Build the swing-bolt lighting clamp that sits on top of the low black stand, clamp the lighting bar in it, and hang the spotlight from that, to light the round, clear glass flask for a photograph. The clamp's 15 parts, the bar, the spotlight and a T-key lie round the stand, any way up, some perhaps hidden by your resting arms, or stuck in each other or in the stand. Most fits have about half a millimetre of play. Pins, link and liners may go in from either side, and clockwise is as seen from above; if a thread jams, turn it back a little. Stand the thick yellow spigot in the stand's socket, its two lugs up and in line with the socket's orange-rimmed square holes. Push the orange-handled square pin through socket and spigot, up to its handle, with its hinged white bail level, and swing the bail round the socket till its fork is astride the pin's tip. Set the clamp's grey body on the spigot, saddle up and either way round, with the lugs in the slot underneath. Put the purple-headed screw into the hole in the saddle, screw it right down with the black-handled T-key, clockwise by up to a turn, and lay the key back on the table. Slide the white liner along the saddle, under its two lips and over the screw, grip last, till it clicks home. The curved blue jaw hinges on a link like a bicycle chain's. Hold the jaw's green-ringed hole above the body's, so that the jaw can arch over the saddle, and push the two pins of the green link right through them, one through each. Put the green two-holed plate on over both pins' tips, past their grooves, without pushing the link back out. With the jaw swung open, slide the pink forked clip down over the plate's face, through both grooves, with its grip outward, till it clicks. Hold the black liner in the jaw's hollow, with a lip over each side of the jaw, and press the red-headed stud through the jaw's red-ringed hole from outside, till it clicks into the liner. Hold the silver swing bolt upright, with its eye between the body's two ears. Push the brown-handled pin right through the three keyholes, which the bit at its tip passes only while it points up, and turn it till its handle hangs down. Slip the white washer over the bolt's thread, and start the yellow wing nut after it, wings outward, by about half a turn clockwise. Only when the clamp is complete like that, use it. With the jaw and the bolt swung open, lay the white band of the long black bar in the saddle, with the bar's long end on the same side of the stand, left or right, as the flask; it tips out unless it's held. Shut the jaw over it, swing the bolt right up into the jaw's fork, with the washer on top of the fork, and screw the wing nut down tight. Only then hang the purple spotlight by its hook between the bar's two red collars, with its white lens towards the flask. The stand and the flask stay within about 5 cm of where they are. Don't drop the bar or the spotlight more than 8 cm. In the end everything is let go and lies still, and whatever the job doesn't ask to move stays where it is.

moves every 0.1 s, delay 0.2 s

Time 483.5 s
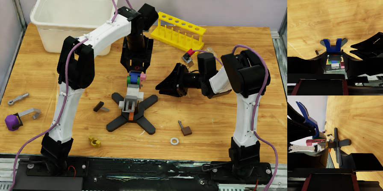C550 R517781499410530532538590522029 L498765506507596527599496487053

L496509502498499504490
L497508502499499504490
L497507501499499503490
L498506501
L497506501
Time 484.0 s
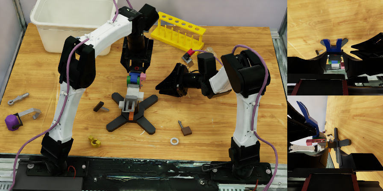C550 R517781499410530532538590522029 L498765507506596526599498487053

L498506501
L498506501
L498506501
L500503499499499503490
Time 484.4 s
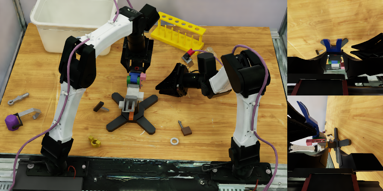C550 R517781499410530532538590522029 L498765507505596526599498487053

L502501498498499505490
L501500498499498508490
L500499498500497509490
L499499499501497508490
L499498499502497507490
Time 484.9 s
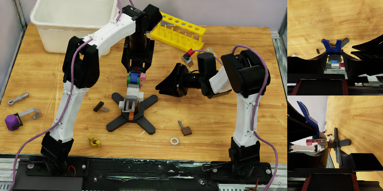C550 R517781499410530532538590522029 L498766507498597524599505489053

L498498500501498504490
L496498500
L496497501
L497498500
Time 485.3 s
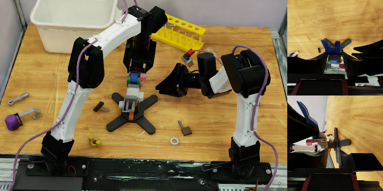C550 R517781499410530532538590522029 L499766507492596526599511490053

L496498500
L496498500
L495498500
L495498500
L495498500
L495498500
L495498500
L495498500
L495498500
L496498500
L496498499
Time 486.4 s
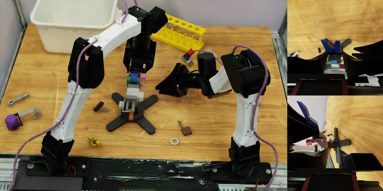C550 R517781499410530532538590522029 L498766507492596526599511490053

L499496499
L500496499
L500496499
L500496499
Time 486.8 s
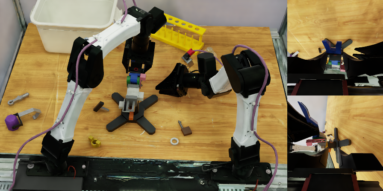C550 R517781499410530532538590522029 L497767507491596525599512491053

L500496499
L500496499
L500496499
L500496499
L500497499
L500497499
L501497500
L501498500
L501498500
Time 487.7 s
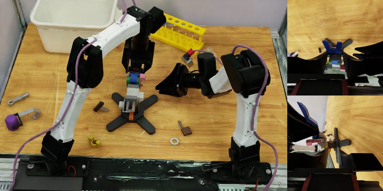C550 R517781499410530532538590522029 L497766506491596525599511491053

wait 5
L501500501500499498490
L501500501501498496490
L501501501500499494490
L501502501500500493490
L503505502499501492490
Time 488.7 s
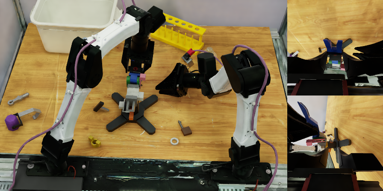C550 R517781499410530532538590522029 L497765506493596526599510492053

L504508502499502492490
L506509502499503493490
L507509502499503493490
L508508503500502494490
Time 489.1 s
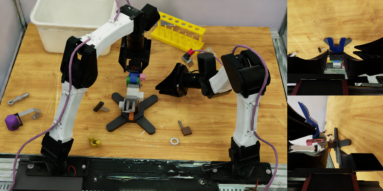C550 R517781499410530532538590522029 L495765506499597525600504492053

L507508503500501496490
L506508503
L506507503
L505507502
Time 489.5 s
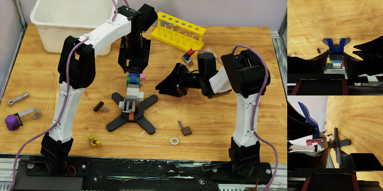C550 R517781499410530532538590522029 L496765506502597525600501490053

L505507502
L504507501
L503507501
L502505500
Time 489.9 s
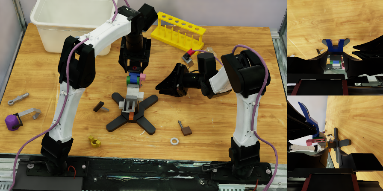C550 R517781499410530532538590522029 L497765507503597526600499490053

L501504501
L501504501
L501504501
L501503501
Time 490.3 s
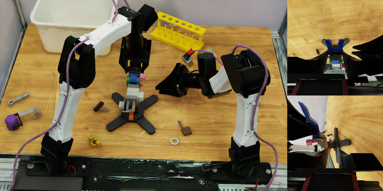C550 R517781499410530532538590522029 L497766507504597525600499490053

L500502501
L500502501
L501502501
L501502501
L501502501
L501502501
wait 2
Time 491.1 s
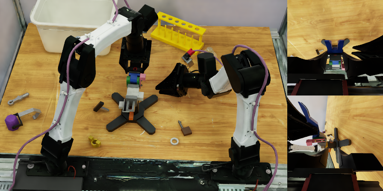C550 R517781499410530532538590522029 L497767507504597525600499490053

hold
hold
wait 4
L500498500500500499514
L500498500500500499514
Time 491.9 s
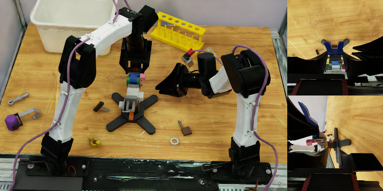C550 R517781499410530532538590522029 L497767507503597525600499490053

L500498500500500500513
hold
hold
L498501498
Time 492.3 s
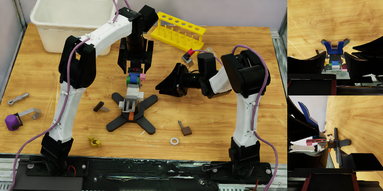C550 R517781499410530532538590522029 L497767507504597525600499490066

L498502498
L498502498
L498502498
L498501498
L498501498
L499502498
L499501498
L499501498
L499501499
hold
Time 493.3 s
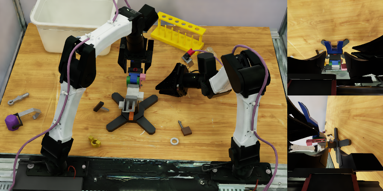C550 R517781499410530532538590522029 L497766507504597525600499490066

hold
R511501506496504495500 L500491497
R522502512491508491500 L501482496
R532503517486511486500 L497471497499497498500
R537503523483513484500 L494462501499493495500
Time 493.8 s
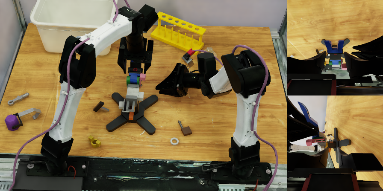C550 R519781499411533533540589519029 L496766506503597524600500490066

R538507521481514482500 L487472502496486492500
R538513514478514482500 L481483503492480491500
R540516510476514481500 L479494502489476489500
R540515510476514482500 L483494501488475487500
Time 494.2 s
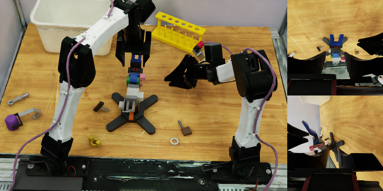C550 R529779508422548540554584503029 L494757508506597523600494498066

R541512511476514482500 L489494499488476486500
R541513510476514482500 L492494496487476485500
R541517508475514482500 L493494495487477485500
R542522506473515482500 L493493494486476485500
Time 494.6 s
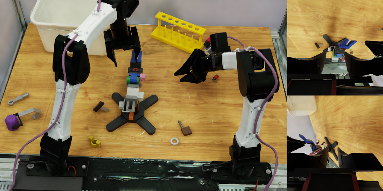C550 R541778515439567542566573480029 L487757510512598513596485525066

R542524504472515482500 L494490495487476485500
R542521504472515482500 L494487495487476484500
R542519504473515482500 L496486495487477484500
R542517503473516482500 L496484495487477484500
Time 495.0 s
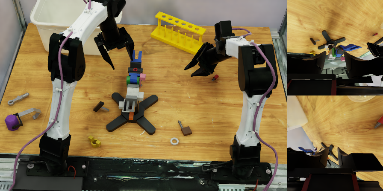C550 R551780521454580538571559462029 L484759510520598504587480545066

R543518501472517482500 L498484496486477484500
R543517500471518483500 L499485495485477484500
R542517498472518483500 L501486495484478484500
R541516496472518483500 L503488494483479484500
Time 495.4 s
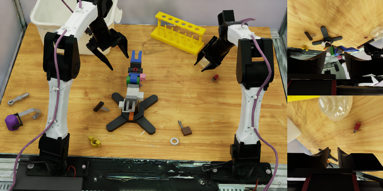C550 R563781528475593528573537443029 L481759511533594497570478568066

R539516493473517484500 L504488494482480484500
R536514492474516485500 L505490494481480484500
R533516489476515487500 L506491495479481484500
R530516487477514488500 L506494495478481484500
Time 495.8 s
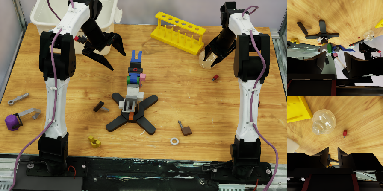C550 R571782533489598518569521431029 L480758511543590491556481581066

R522524483480510492500 L507495497477481484500
R515530482484507494500 L507499497475481484500
R510527480486505497500 L506501499474481484500
R507521482489505498500 L506501499473482484500
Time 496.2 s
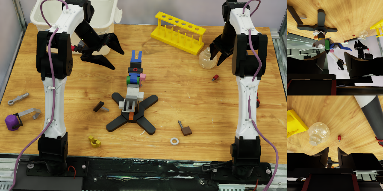C550 R578785534498600507564507424029 L480758511557580484538491592066

R506516487491504498500 L505502500472482485500
R506515487491504498500 L506503499472483486500
R506513489492504498500 L506506497470484487500
R506513489492504498500 L506509496469484488500
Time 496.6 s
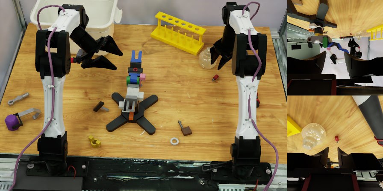C550 R578787533498600505564505423029 L480760512567571478525505597066

R505512489492503499500 L506511495468485490500
R504510490493502499500 L505513495468485491500
R502505493496501499500 L505512495469487492500
R500499497 L505511495470487493500
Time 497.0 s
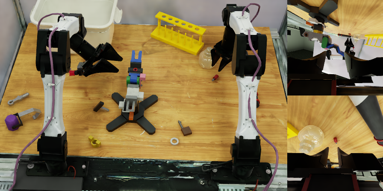C550 R579790531500600500562501421029 L481766511575560471515527595066

R499496500 L509501498475490494500
R499497500 L512492501480491495500
R498497501 L514484503485493496500
R498497501 L512483503489495496500
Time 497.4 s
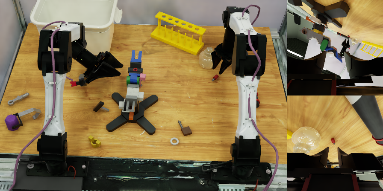C550 R580791530500600498561498421029 L482771510579551466510544589066

R498497501 L512482504491496497500
R498497501 L512483504492497497500
R499497501 L512484504492497497500
R499497501 L512484503492497497500
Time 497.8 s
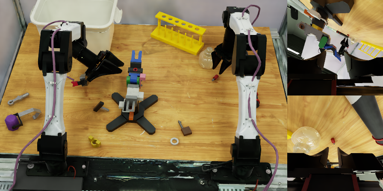C550 R580791530500600498561498421029 L483768512580550466508547588066

R500497500 L512485503492497497500
R500497500 L511485502493497497500
R500497500 L510487502493497497500
R500496501 L508490501493497497500
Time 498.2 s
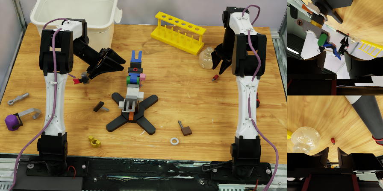C550 R580791529500600498561498421029 L484766513580549466507547588066

R500496501 L507490501493498497500
R500496501 L507490501494498497500
R500496501 L507491500494498497500
R500498501 L506493499494498498500
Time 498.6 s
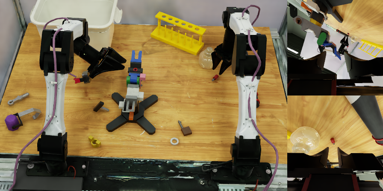C550 R580791530500600498561498421029 L485765513581549466507548587066

L504495499495498498500
L502497500497499499500
hold
hold
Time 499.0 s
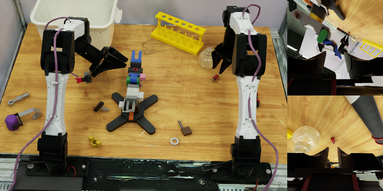C550 R580790530500600499561499421029 L487763513582545465507553585066

hold
hold
hold
R499509501 L499501500501500500465
R497518501 L499501500501500500465
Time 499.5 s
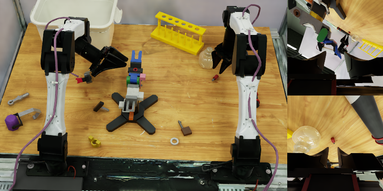C550 R580790530500600499561499421029 L487763513582545465507553584066

R497525501 L500501500501500500475
R498526503
R498519505
R498516506 L505502500
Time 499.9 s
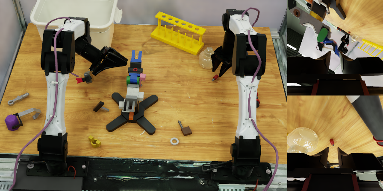C550 R580795528500600497561497421029 L487763513582545465507553584032

R498516505 L509503499501501500500
R498515503 L510503499
R498515502 L511503498
R498516501 L510503499
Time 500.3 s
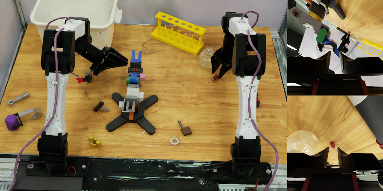C550 R580797530500600499561499421029 L488764513582545465507553585032

R498517501 L509503499
R498515500 L509503498
R498513500 L510503497
R498513500 L509501497
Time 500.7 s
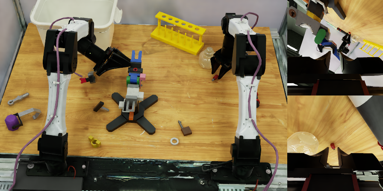C550 R580798530501600500561500421029 L491765513582546465508552585032

R498512500 L506499498
R498512499 L503497499
R498512499 L501496499
R498511498 L501496499
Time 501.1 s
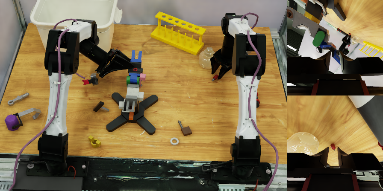C550 R580799530501600501561500421029 L493766512581546464507553584032

R499510498 L501496499
R499506498 L501496499
L501495499
L501495499
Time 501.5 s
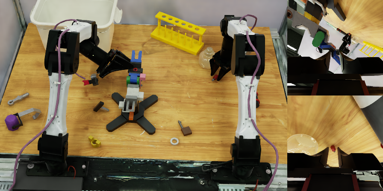C550 R579802530500600499561499421029 L493766512582545464507554584032

L500494499
L500495499
L500497499
hold
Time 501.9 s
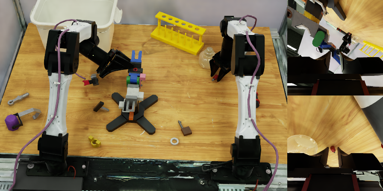C550 R579802530500600499561499421029 L493765512582545465507553585032

hold
hold
R500499500500500501471 L500501500499501500468
R500499500500500501471 L500501500499501500468
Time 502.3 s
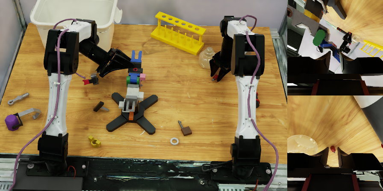C550 R579802530500600499561499421029 L493765512582545465507552585032

R500499500500500500482 L500501500500500500480
R500499500500500500486 L500501501500500500484
R500499500500500500486 L500502501500500500484
R500499500500500501486 L500501501500500500484
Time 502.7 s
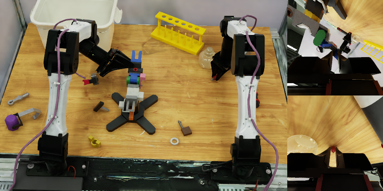C550 R579802530500600499561499421014 L493765512582545465507553585016

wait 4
R500489500 L500497500507500500490
R500478500 L500492500514500499490
R503464498 L500489499520500498490
R506453497 L500487499525500498490
R506455494 L500489500522500498490
R493453492503497504490 L501489500522500499490
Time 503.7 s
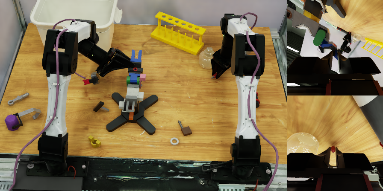C550 R579796530500600498561498421014 L493762511583547471508540591016

R482451493506495509490 L501489500522500499490
R478455495507494511490 L500490499520500499490
R469458495508492514490 L500489499522500499490
R461464494509491517490 L500489498522500499490
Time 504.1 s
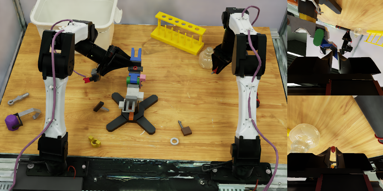C550 R577788529495600500562503421014 L493760510584550479509525596016

R462472493507491516490 L500491499520500499490
R457473493509490518490 L500490498521500500490
R455471499512489519490 L500490497523500499490
R462474501512491517490 L500491497520499499490
